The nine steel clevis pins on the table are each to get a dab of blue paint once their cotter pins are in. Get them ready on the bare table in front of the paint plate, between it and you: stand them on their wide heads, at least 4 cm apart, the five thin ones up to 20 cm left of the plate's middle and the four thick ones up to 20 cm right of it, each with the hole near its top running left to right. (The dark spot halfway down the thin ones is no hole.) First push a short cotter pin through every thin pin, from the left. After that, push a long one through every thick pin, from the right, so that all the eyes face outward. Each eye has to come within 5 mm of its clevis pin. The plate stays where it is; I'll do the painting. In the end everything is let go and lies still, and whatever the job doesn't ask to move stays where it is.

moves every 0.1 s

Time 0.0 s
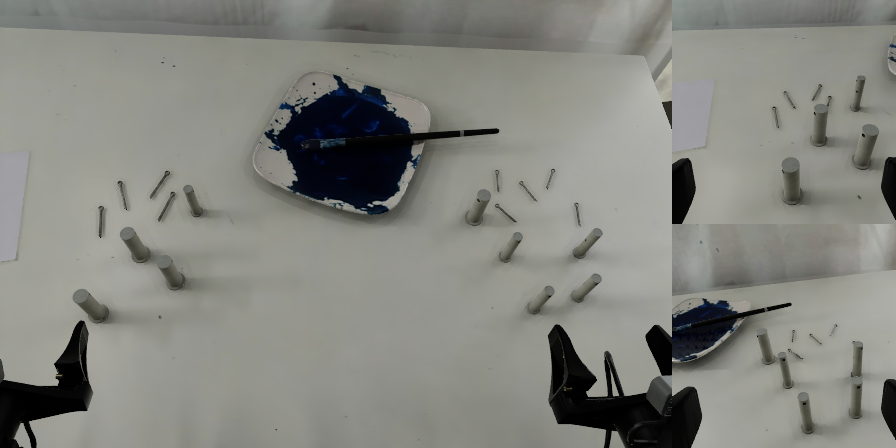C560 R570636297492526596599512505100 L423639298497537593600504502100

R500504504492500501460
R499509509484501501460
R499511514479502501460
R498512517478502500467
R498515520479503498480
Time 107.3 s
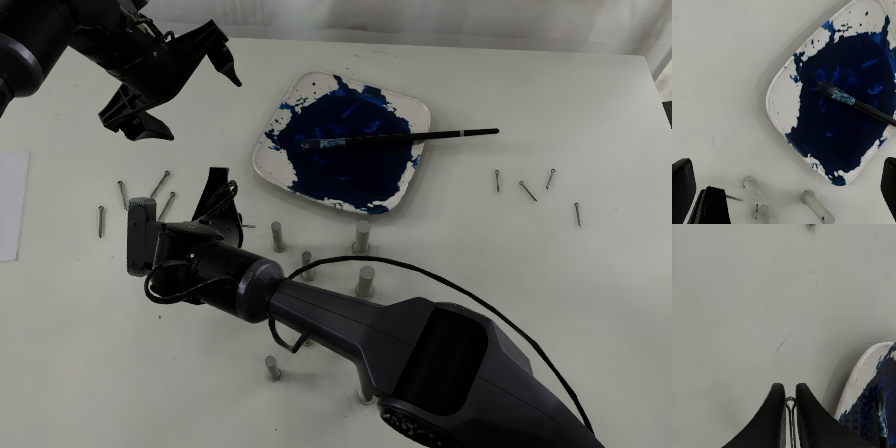C560 R466665343498579562507439579005 L461632366533590528579457544099

R507498498
R509501499
R509503500
R505502501
R502501502
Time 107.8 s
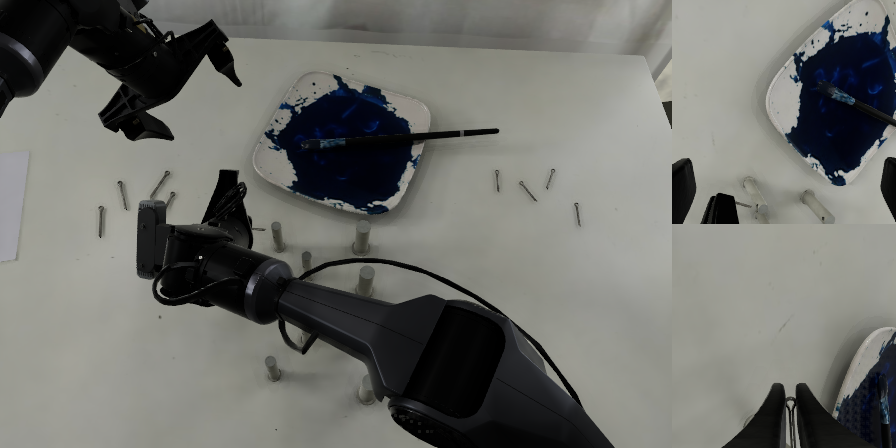C560 R469665342500579561507439579005 L461632366533590528579457544099

R500500502
R500499502
R500500502
R500500502
hold
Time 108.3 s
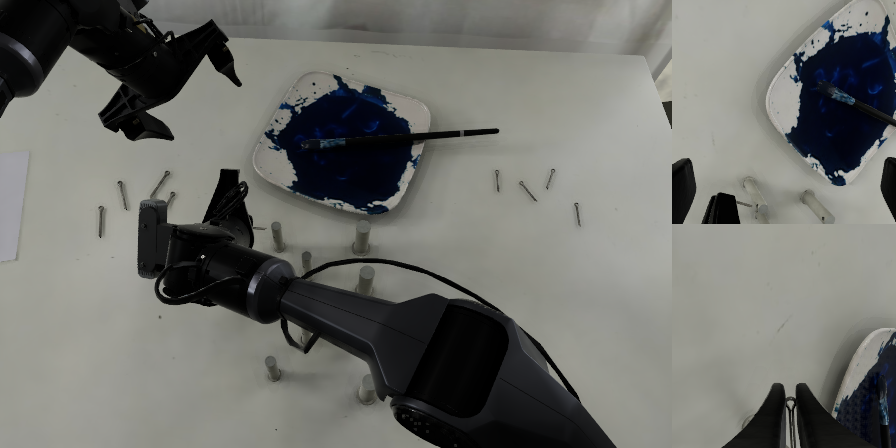C560 R469665342499579561507439579005 L461632366533590528579457544099

hold
hold
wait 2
R501499501
R503498502
R504498501
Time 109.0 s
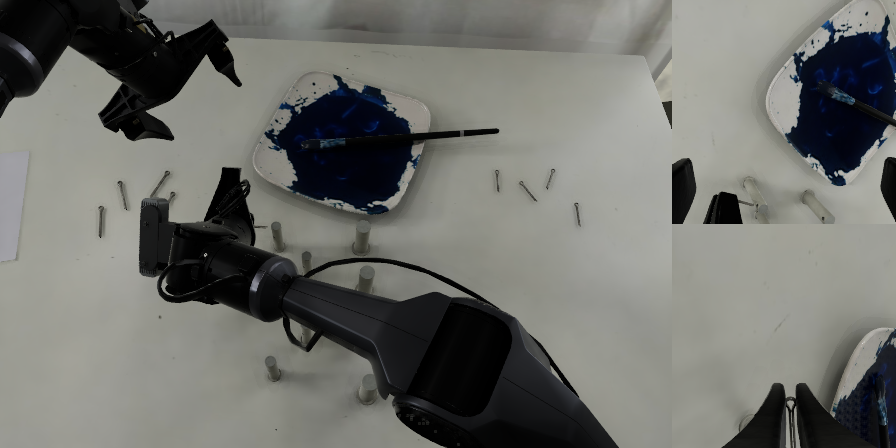C560 R470665343499579561507439579005 L461632366533590528579457544099

R504499500
R504500500
R504501500
R504501500
R504501500
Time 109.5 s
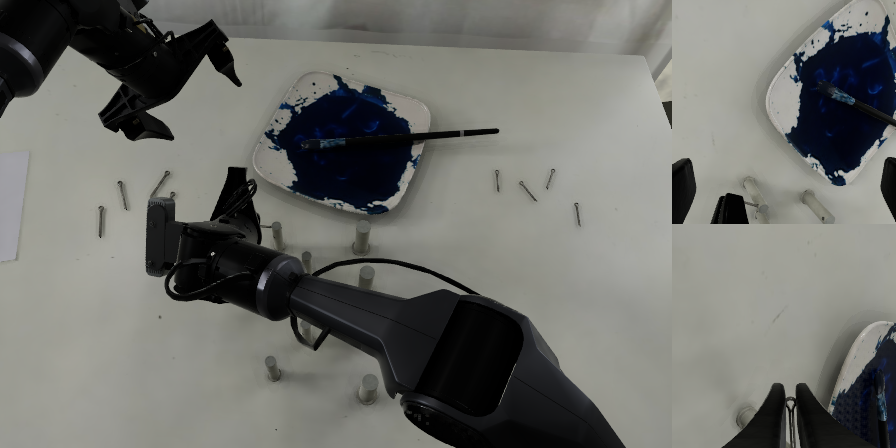C560 R471665343499579561507439579005 L461632366533590528579457544099

R503500500
hold
hold
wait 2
R501500500
R503500500
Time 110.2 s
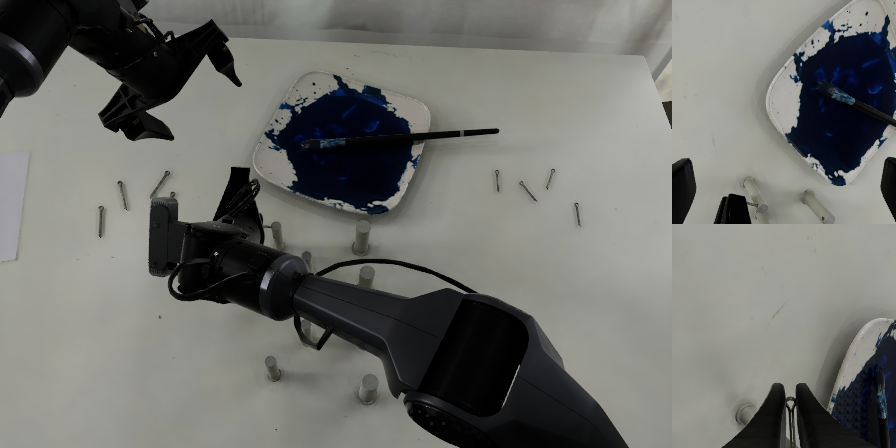C560 R472665343499579561507439579005 L461632366533590528579457544099

R506500500
R508500500
R508500500
R508500500
R508500500
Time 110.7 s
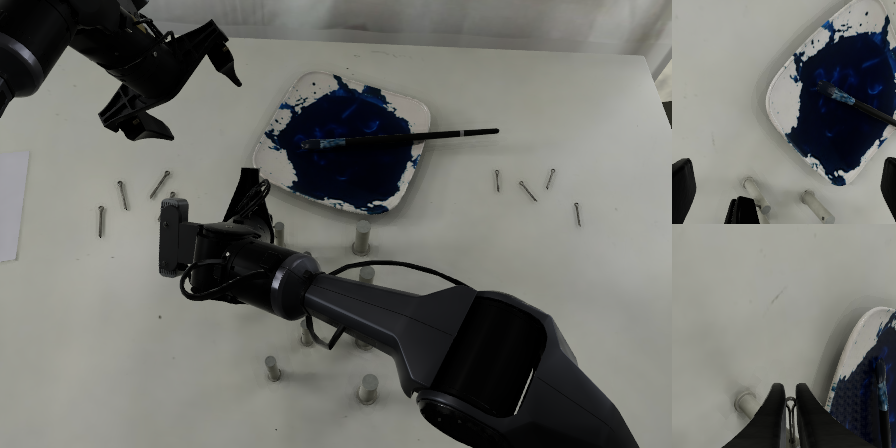C560 R475665342499579561507439579005 L461632366533590528579457544099

R509500499
R506500500
R506500500
R506501500
R505501500
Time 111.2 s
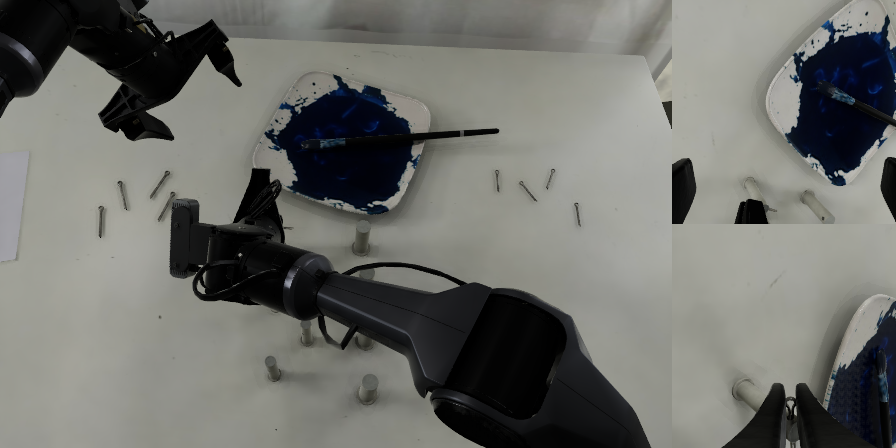C560 R478665342499579561507439579005 L461632366533590528579457544099

R502500500
hold
hold
hold
R500500500500500500514
R500500500500500500512
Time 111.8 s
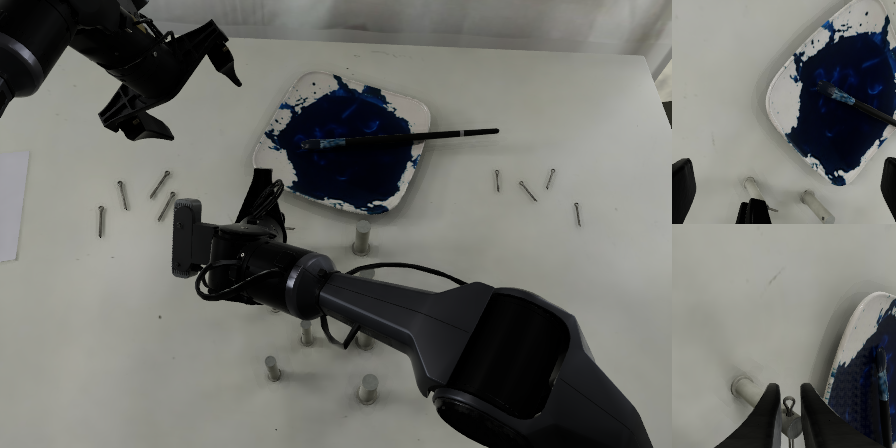C560 R479665342499579561507439579010 L461632366533590528579457544099

R500500500500500500506
hold
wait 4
R506489495499502500500
R512477491498504501500
R525475494496508502500
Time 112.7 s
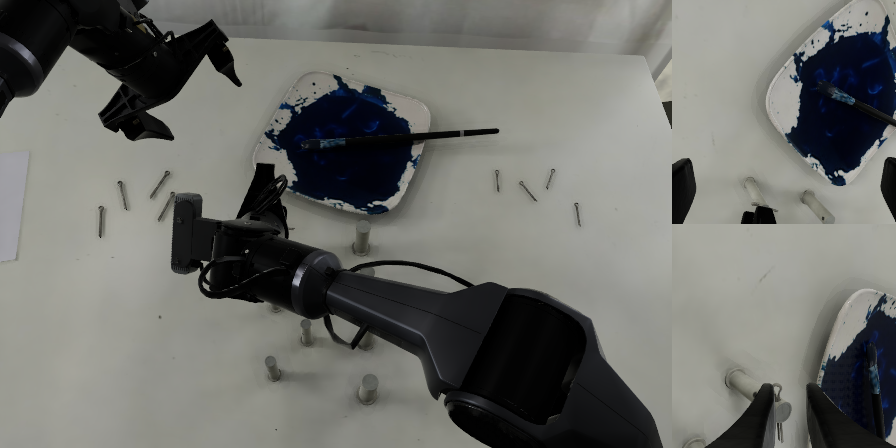C560 R480660342498579562510439578016 L461632366533590528579457544099

R536480498494511503500
R544487502492513502500
R533495502494510501500
R532496502494510501500
R536496503494511502500
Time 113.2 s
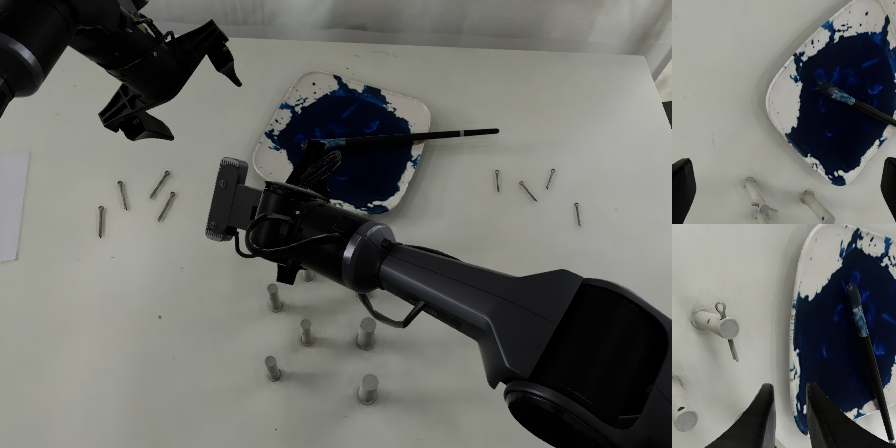C560 R494653343503582557524444580016 L461632366533590528579457544099

R541494503493513504500
R531496503494510503500
R532497503494510503500
R535498503494511503500
R539498503494513504500
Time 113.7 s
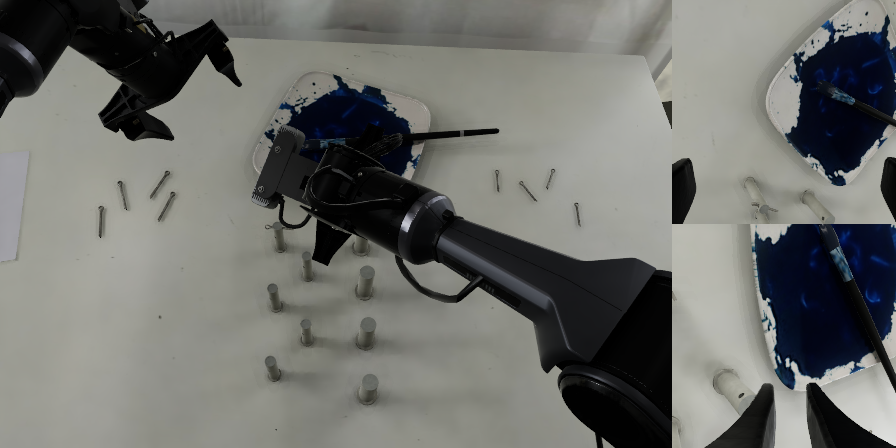C560 R508650346506586551540451577016 L461632366533590528579457544099

R543498505494514505500
R544500504493515505500
R539501504493514505500
R538502504493514505500
R540504503493515505500
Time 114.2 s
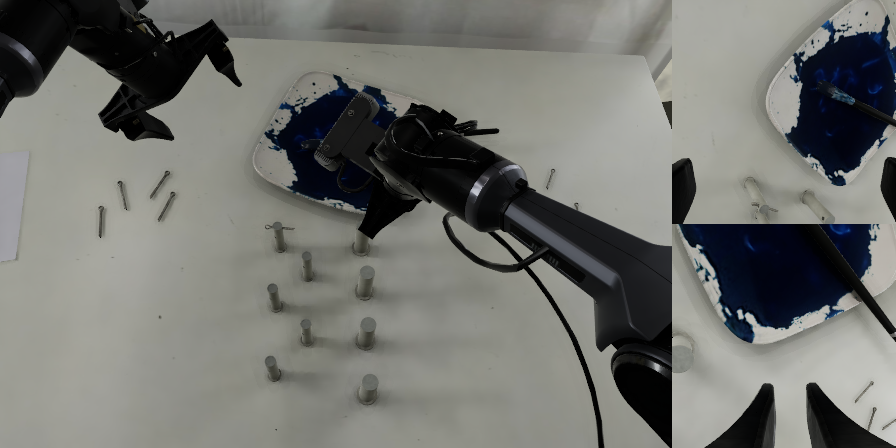C560 R525648350509589544559459570016 L461632366533590528579457544099

R536505502494514504500
R537507502494514505500
R538508503493515505500
R534508502494514505500
R534510503494514505500
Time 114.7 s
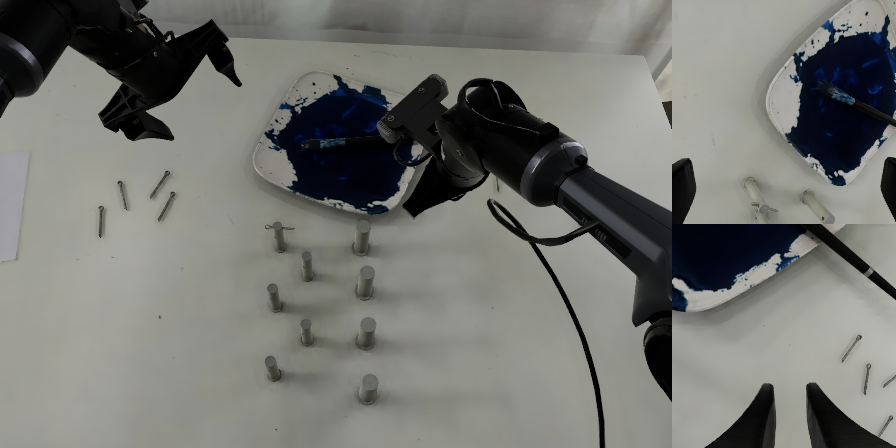C560 R541650352512592537575467557016 L461632366533590528579457544099

R536512503493515505500
R531512502493513505500
R532515502493514505500
R534518503492515506500
R530517503493513505500
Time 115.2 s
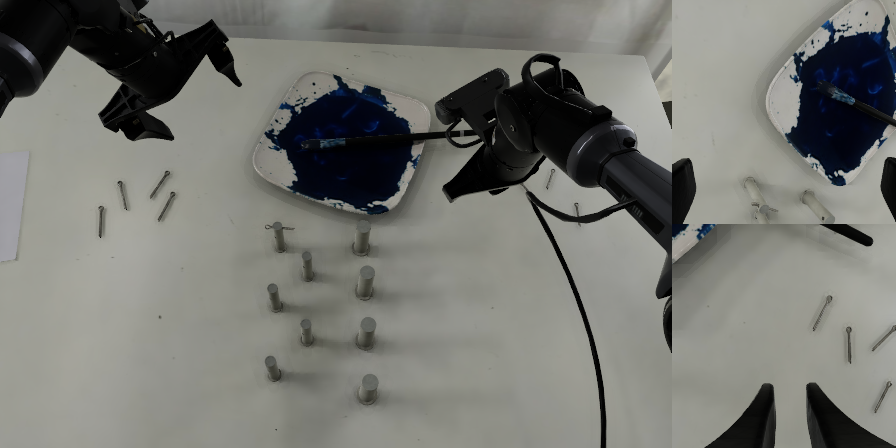C560 R556654355512595529588476541016 L461632366533590528579457544099

R531518504493514506500
R531519505493514506500
R529518505494513506500
R530519505494513506500
R531520505494514507500
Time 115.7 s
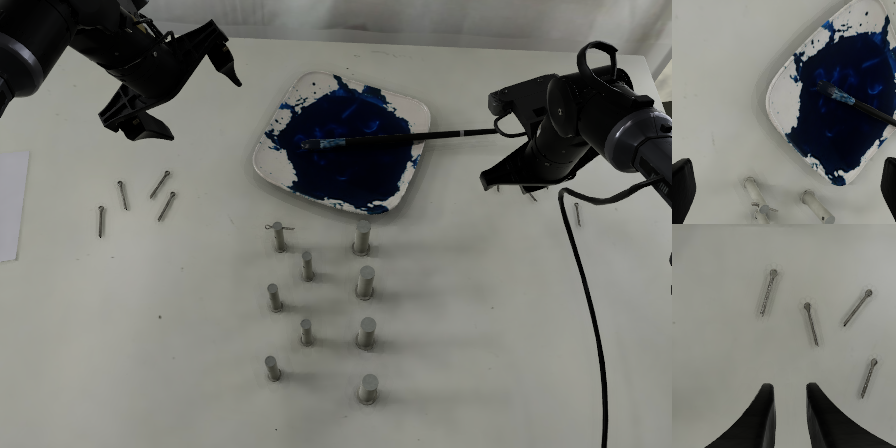C560 R570660357511597521596484524016 L461632366533590528579457544099

R528520505495513506500
R529521505495513507500
R529522506495513507500
R528521506496513507500
R517515504496509505500
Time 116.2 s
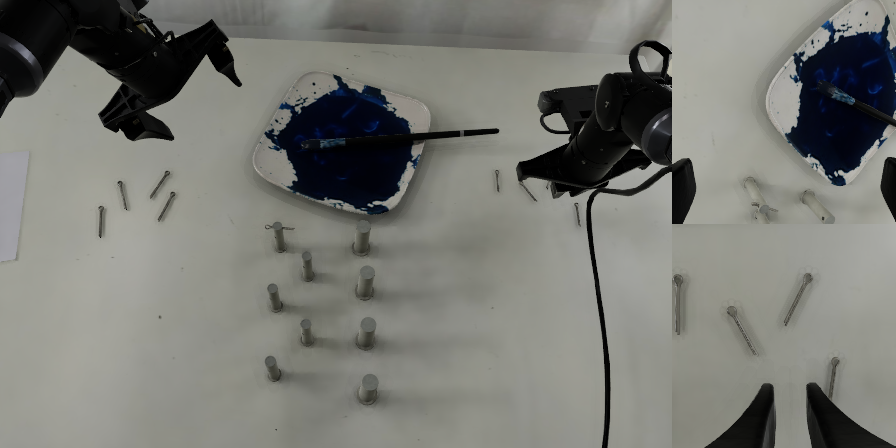C560 R584668359507599515600492505016 L461632366533590528579457544099

R513513503497507505500
R511512502497506505500
R512512502498506505500
R511511501497506504500
R508510501497504504500
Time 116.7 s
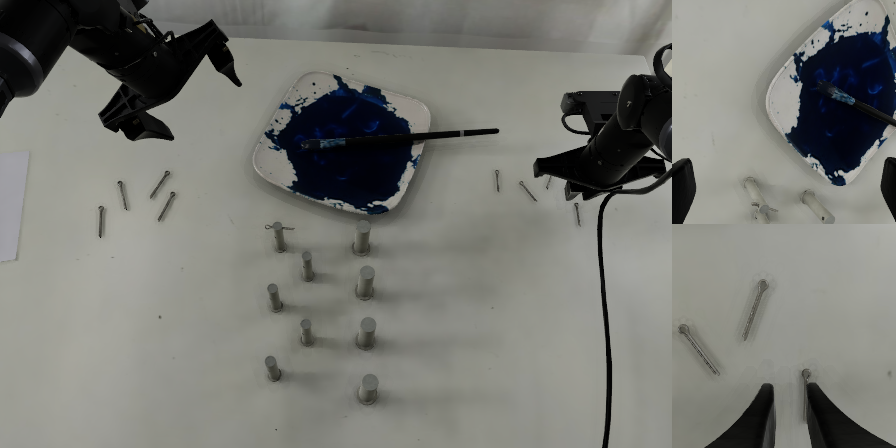C560 R590671361504599514600496496016 L461632366533590528579457544099

R506509501498504504500
R504508500498503503500
R504508500498503503500
R504507501498503503500
R503507500498503503500
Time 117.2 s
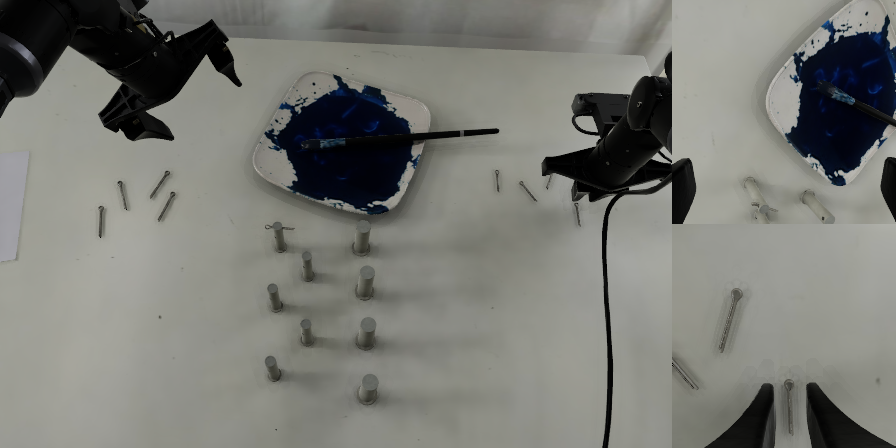C560 R593673361503599513600498492016 L461632366533590528579457544099

R501506500498502503500
R499505499498501503500
R497504499498500502500
R497503499
R497503499
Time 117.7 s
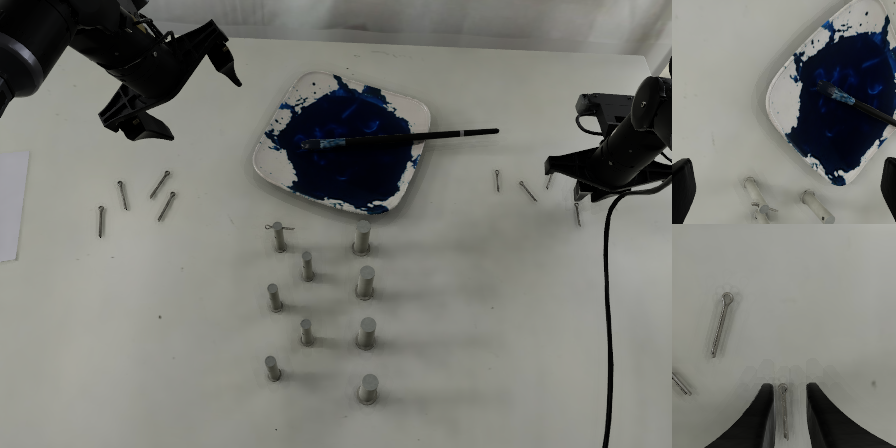C560 R594674362503599513600499490016 L461632366533590528579457544099

R497503499
R497503499
R498502499
hold
hold
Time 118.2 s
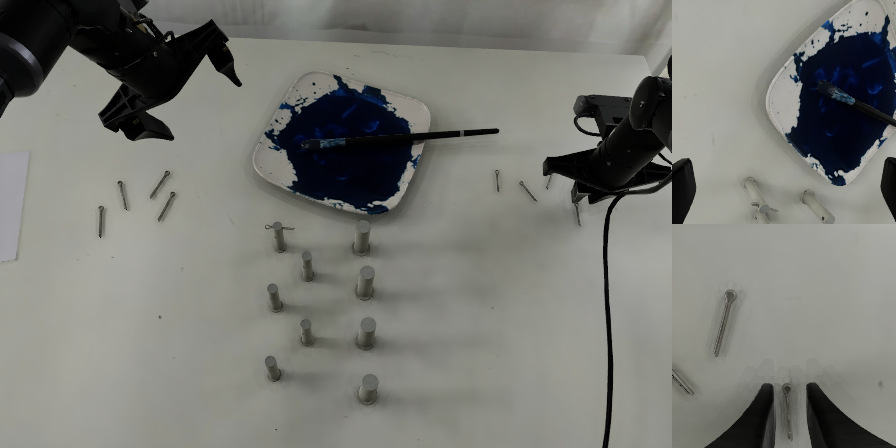C560 R594675361501599512600500490016 L461632366533590528579457544099

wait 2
R499505499
R499508499500501500500
R498511498
R498512497500502500500
R498512498
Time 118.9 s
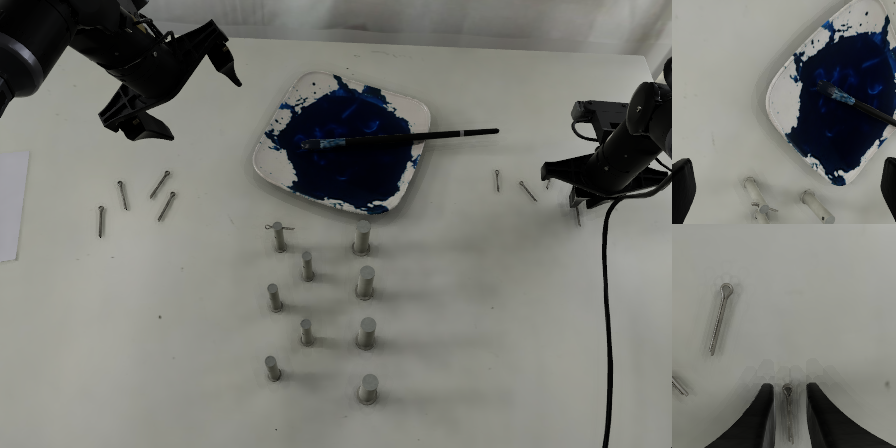C560 R593677360501599510600500490016 L461632366533590528579457544099

R499512500
R499512500
R498509500
R498506500
R499505500
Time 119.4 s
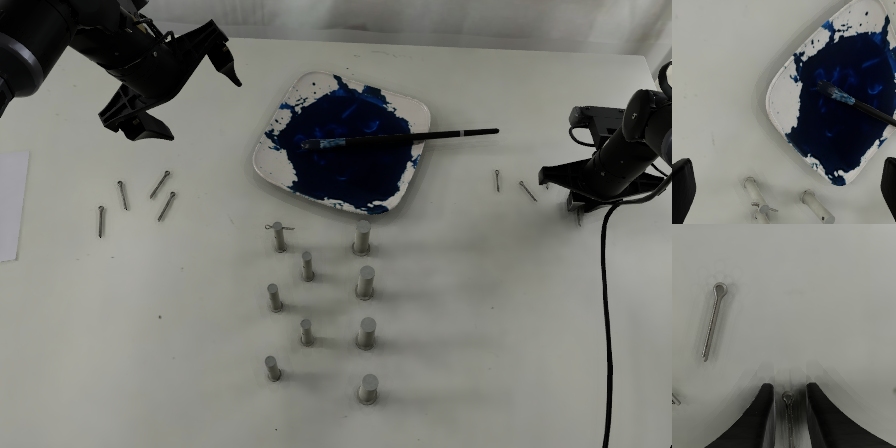C560 R593679360501599511599500490016 L461632366533590528579457544099

R499505500
R499505500
R499505499
R499504499
R499504499
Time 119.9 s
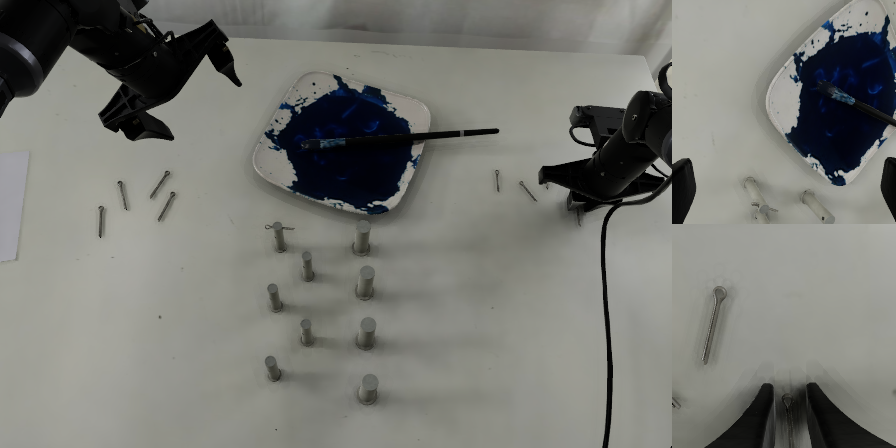C560 R594679361501599512599500489016 L461632366533590528579457544099

R499504499
R499504499499500500495
R499504499499500500495
R500504498499500500493
R501503498499500500494
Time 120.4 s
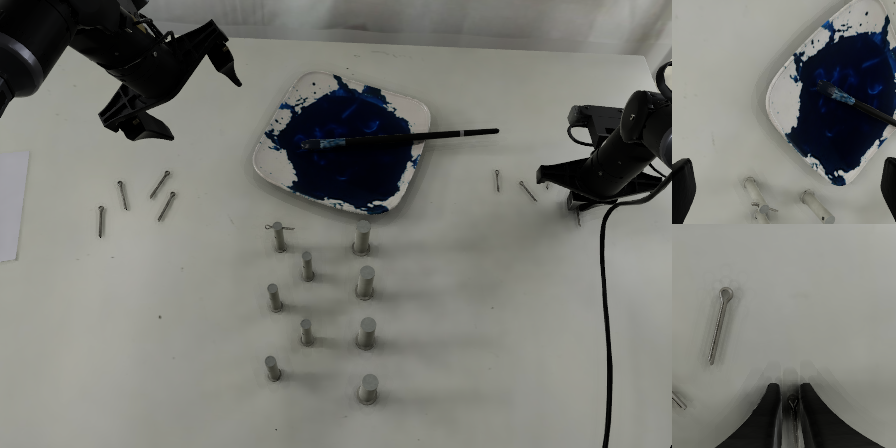C560 R593679361501599512599500489008 L461632366533590528579457544099

R501503498499500500495
R502504498499500500495
R502503498499500500495
R502503498499500500496
R502503498499500500505
R502503498
R502503498
R502503498
R502503498
R502503498
R502503498
R502503498
R502503498
R502503498
R502503498
R502503498
R502503498
R502503498
R498490488499497500500
R493478477500493500500
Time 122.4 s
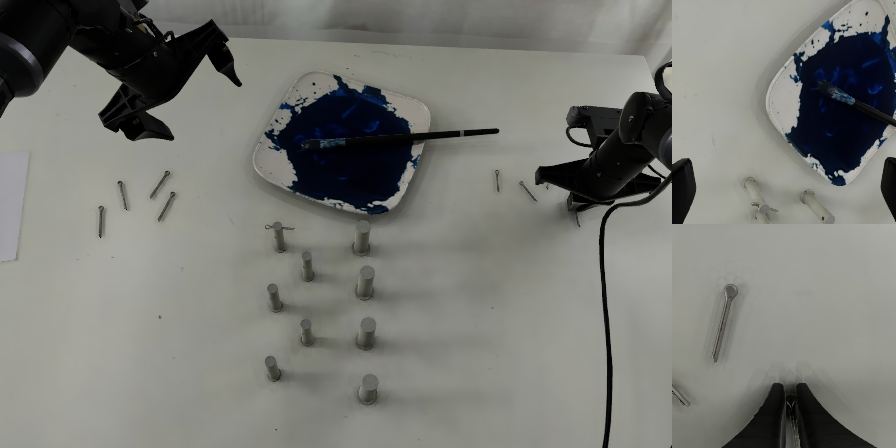C560 R592679361501599513599500489005 L461632366533590528579457544099

R493482475499492500500
R494486484501493500500
R495488495503495500500
R496488500504496500500
R496490500503496500500
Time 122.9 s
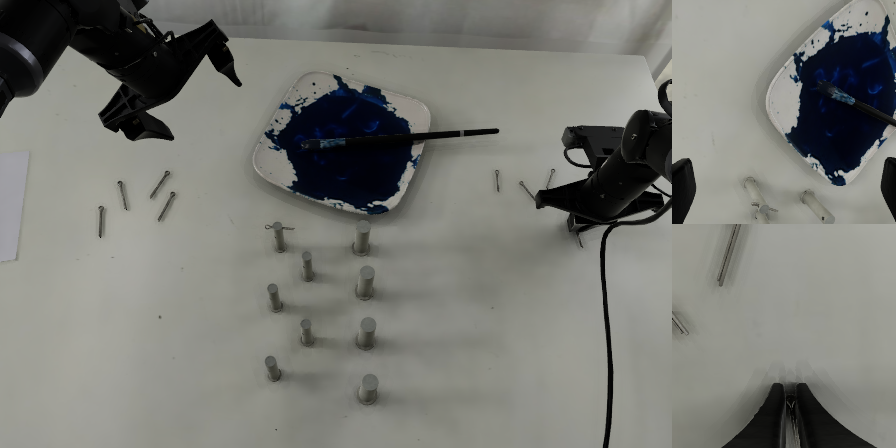C560 R591679352500600509600500497005 L461632366533590528579457544099

R496492498502497500500
R495493496502497500500
R496493497
R496493498
R496493498
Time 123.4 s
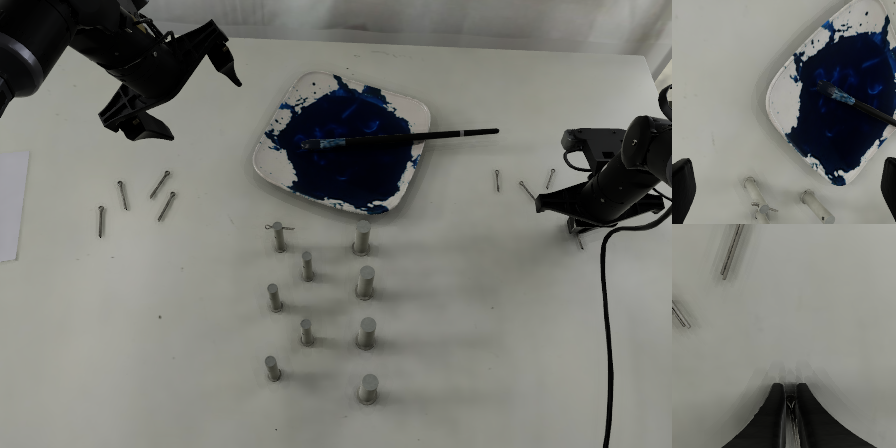C560 R591679351501599512600499499005 L461632366533590528579457544099

R496493498
R496493498
R496493499
R498493501
R499494502
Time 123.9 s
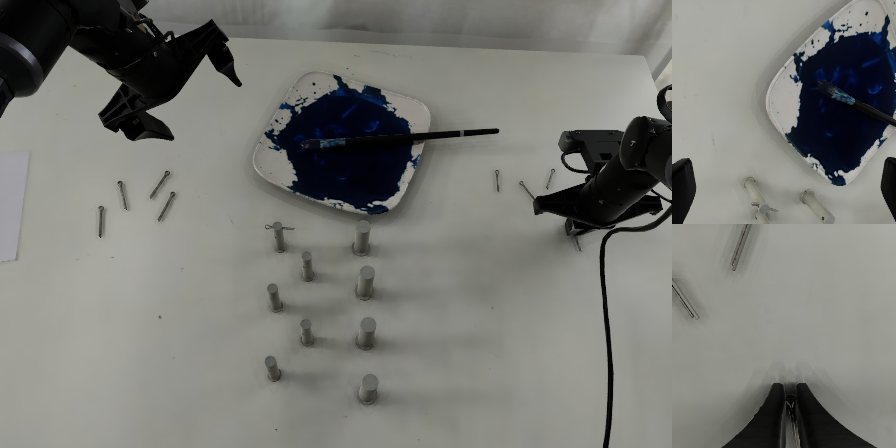C560 R589679350500599511600500500005 L461632366533590528579457544099

R500494503
R501495503
R501496503
R501498503
R501499502
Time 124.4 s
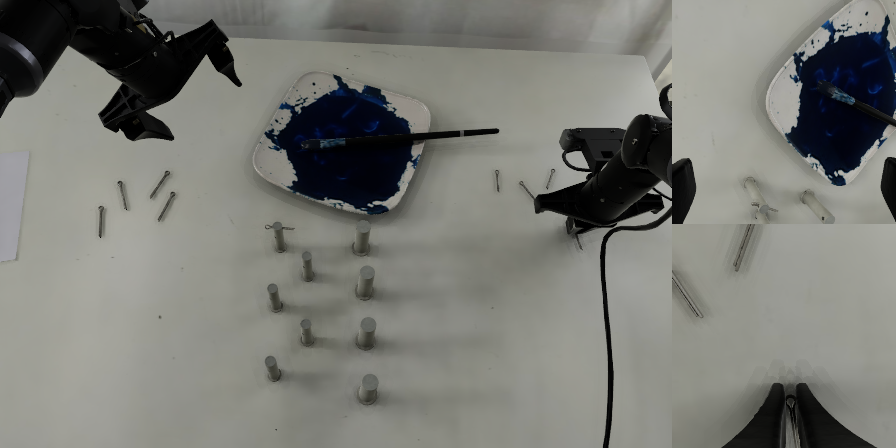C560 R589678350500599511600500500005 L461632366533590528579457544099

R501499502
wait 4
R500502500
R500505500
R500507500
R500509499
R500508499
R500508499
R500507499
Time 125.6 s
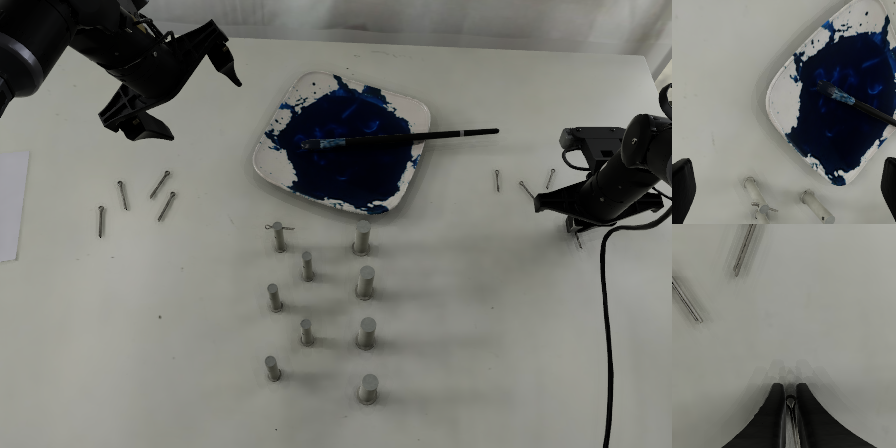C560 R589678351500599512600500500005 L461632365533590528579457544099

R500507499
R500507499
R500506499
R500505498499500500514
R500503499500500500509
R500502499
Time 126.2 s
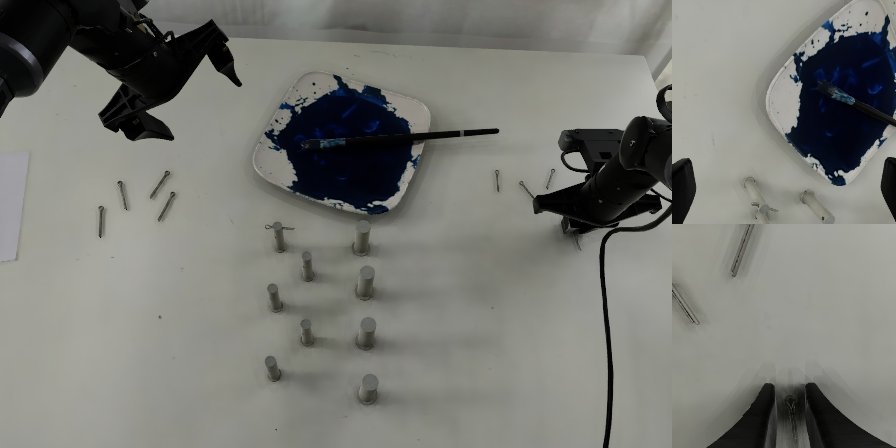C560 R590679351500599512600500500015 L461632365533590528579457544099

R500502499
R500502499
R500502499
R500502499
R500502499
R500502499
R500502499
R500502499
R500502499
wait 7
R500492499498500500508 L508510492495501495500
R501483499496500500508 L516519485491501491500
R502477498495500500505 L520524481489502490500
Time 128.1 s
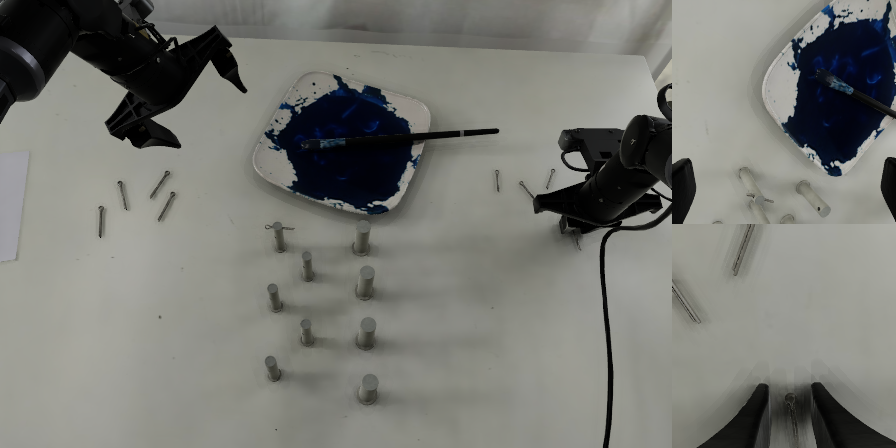C560 R589679351500599510600500501022 L463635363538589523577455545099

R502480500495500500500 L519526483489501491500
R502486501496500500500 L515524487491501493500
R502491502 L512521489493501495500
R502493502497500499500 L510517492494501496500
R502493502 L509514494495500497500
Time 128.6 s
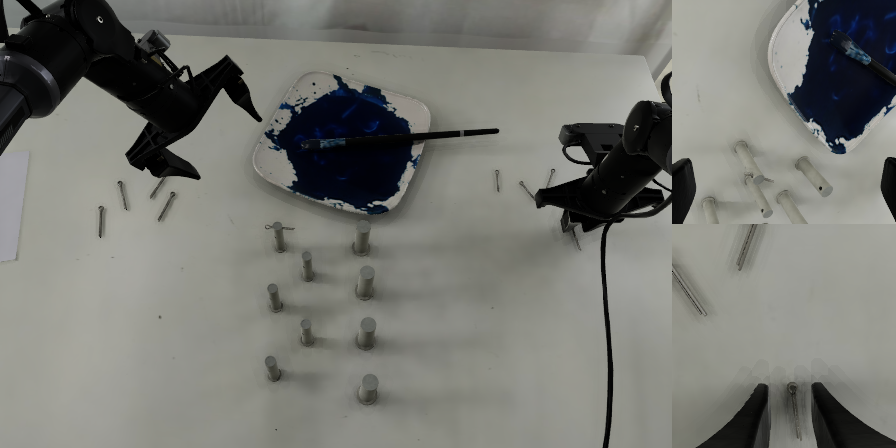C560 R589677350499600505600501501022 L467642358546588513573454551099

R503492502 L508512496496500497500
R503492502499500499500 L507512495497500498500
R503492503 L508512495497501498500
R503492502498500499500 L508511495497501498500
R503492502 L507510496497501498500
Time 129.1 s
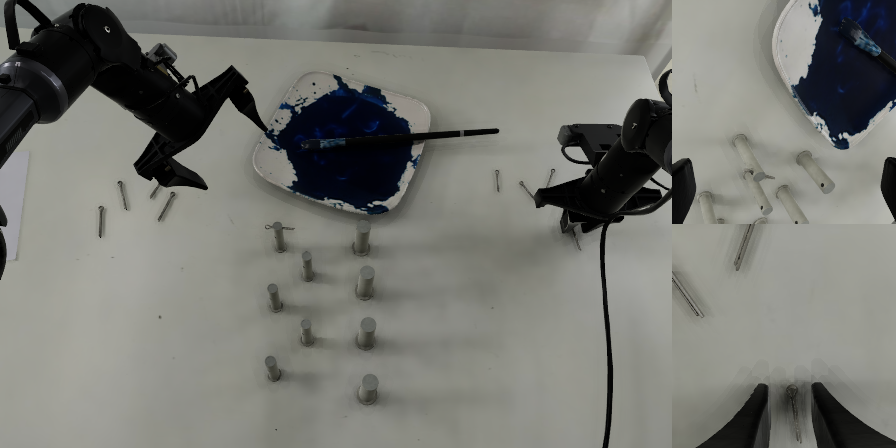C560 R589678350498600502600502501022 L469645357548587509572455553099

R503491502 L506508497
R503491502 L504506498
R503491503 L504505498
R503491503 L503504498
R502492502 L503504498
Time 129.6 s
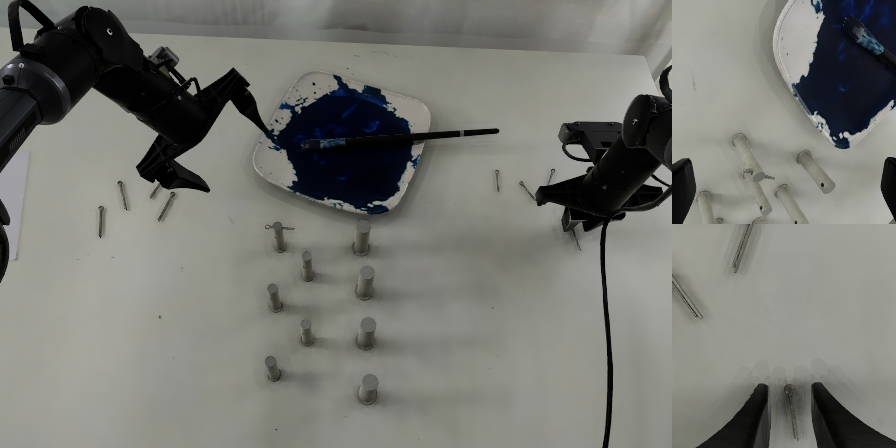C560 R590677351499600501600501501022 L469646357549587509572455553099

R501494501 L504504498
R501496501 L503504498
R500496501 L502503499
R500497501
R500498501
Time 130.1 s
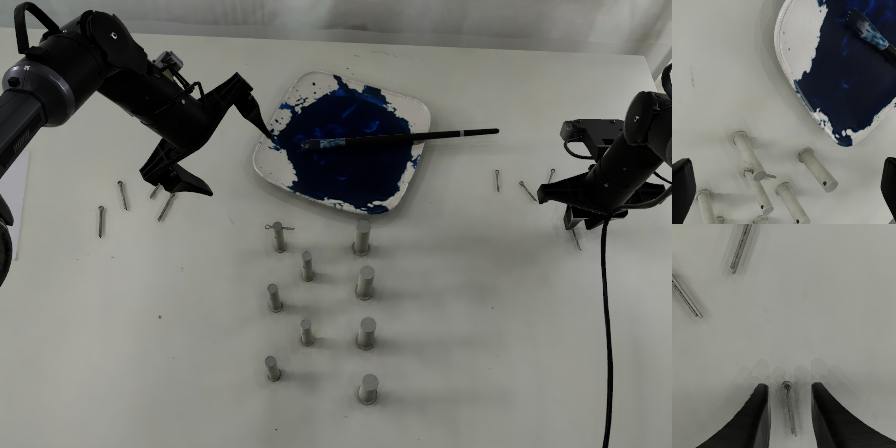C560 R590676351499600501600501501022 L470647356549587507572455553099

hold
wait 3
R499504500500497500500
R499507500500495500500
R498509499500494500500
R498511498499494500500
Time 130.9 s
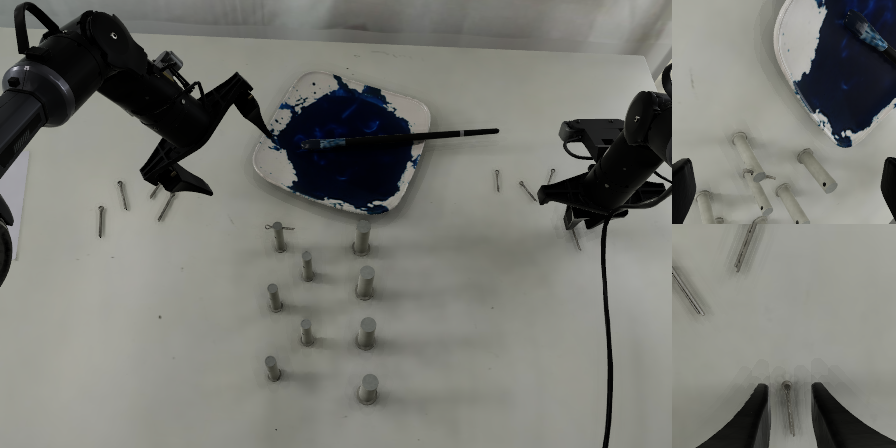C560 R590676351499600502600501503022 L470647356549587508572455553099

R498514498499495500500
R498516499499496500500
R498516499
R498513498
R498510498
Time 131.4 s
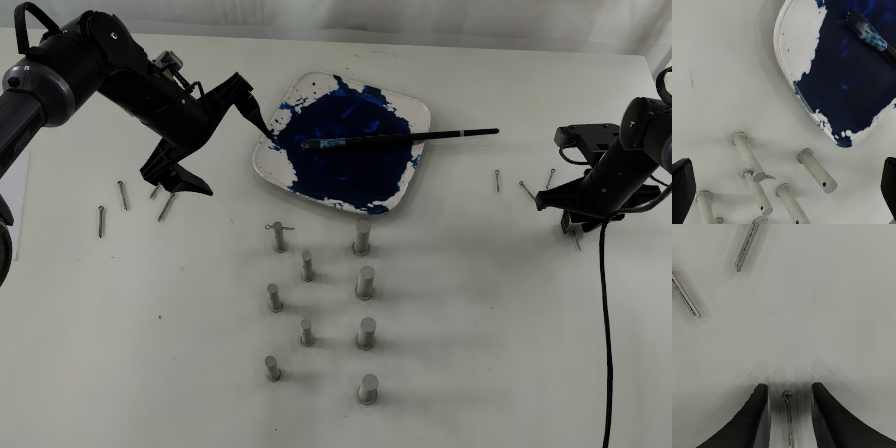C560 R590679351499600501600501507022 L470647356549587508572455553099

R498508498
R498508498
R498507498
R499506499
R499504500500499500495
